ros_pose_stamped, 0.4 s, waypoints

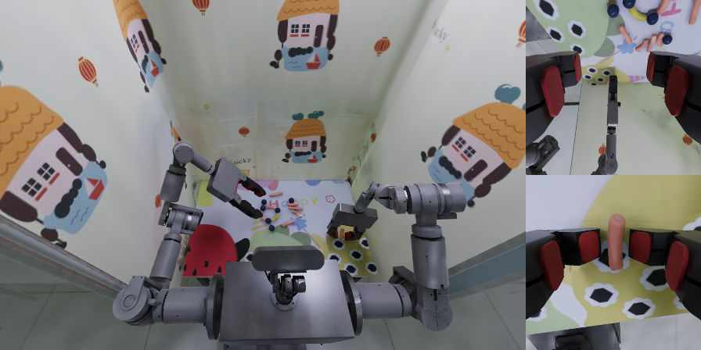R 385 -382 26, 1 0 -100, -23 -97 0, 10. L 458 61 255, -10 -67 -74, 98 -18 3, 106. Camera -124 56 1162, 65 -1 -76, -2 -100 0
right_pose: {position: {x: 0.3849, y: -0.3820, z: 0.0260}, orientation: {x: 0.993, y: -0.118, z: 0.005, w: 0.000}}
right_gripper: {position: 0.0099}
left_pose: {position: {x: 0.4576, y: 0.0613, z: 0.2547}, orientation: {x: 0.720, y: 0.592, z: -0.268, w: 0.243}}
left_gripper: {position: 0.1060}

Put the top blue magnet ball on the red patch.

right_pose: {position: {x: 0.3850, y: -0.3820, z: 0.0293}, orientation: {x: 0.993, y: -0.119, z: 0.005, w: 0.000}}
right_gripper: {position: 0.0529}
left_pose: {position: {x: 0.4552, y: 0.0593, z: 0.2523}, orientation: {x: 0.722, y: 0.589, z: -0.272, w: 0.242}}
left_gripper: {position: 0.1056}
